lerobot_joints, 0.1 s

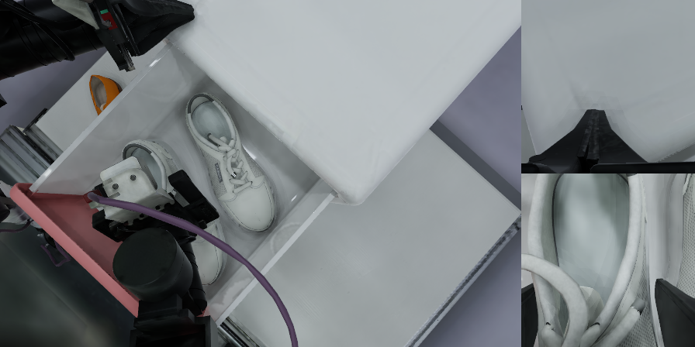R joints 53 111 140 -64 -12 -12, 269 92 377, 31 76 -57, 94 -35 3, 73. L joints -9 101 137 -44 14 4, 457 192 508, 90 -40 -15, -41 -91 -2, 0. Camera 364 -12 870, 4 4 -100, 68 -74 0
{"right_j1.pos": 52.6, "right_j2.pos": 110.7, "right_j3.pos": 139.8, "right_j4.pos": -64.4, "right_j5.pos": -12.4, "right_j6.pos": -11.7, "right_grip.pos": 81, "left_j1.pos": -9.4, "left_j2.pos": 100.9, "left_j3.pos": 136.7, "left_j4.pos": -44.2, "left_j5.pos": 14.4, "left_j6.pos": 3.8, "left_grip.pos": 0}

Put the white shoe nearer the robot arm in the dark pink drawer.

{"right_j1.pos": 53.2, "right_j2.pos": 110.7, "right_j3.pos": 137.7, "right_j4.pos": -67.1, "right_j5.pos": -11.5, "right_j6.pos": -14.1, "right_grip.pos": 35, "left_j1.pos": -9.3, "left_j2.pos": 101.9, "left_j3.pos": 135.5, "left_j4.pos": -47.1, "left_j5.pos": 14.2, "left_j6.pos": 3.5, "left_grip.pos": 0}
